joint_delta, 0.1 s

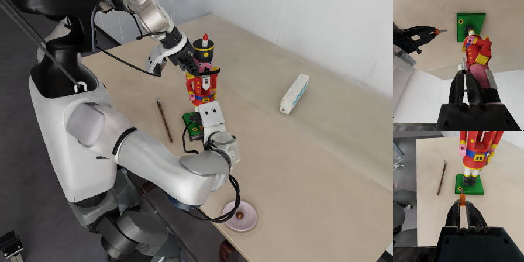R joints -54 -80 75 -9 61 -10 30, 269 -84 77, 25 81 -53, 96 -26 4, 10. L joints -131 47 -94 -7 7 -31 -63, 296 -1 214, 48 -15 -86, 31 95 1, 6. Camera -66 -547 624, 40 61 -69, 83 -56 0

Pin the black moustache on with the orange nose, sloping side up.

R429484467504566568539490 L500504501501499496502494
